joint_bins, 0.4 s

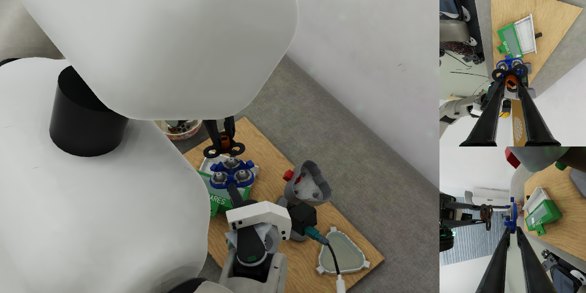R joints -7 -13 34 -10 79 -9 27, 206 29 133, 42 85 -30, -3 -32 -95, 7. L joints -112 40 -125 -19 92 9 -37, 231 89 183, -4 -31 -95, 98 15 -9, 17. Camera -46 -261 819, 34 44 -83, 79 -61 0

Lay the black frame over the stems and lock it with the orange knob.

128 128 128 128 128 128 128 0 129 125 130 131 130 131 129 0
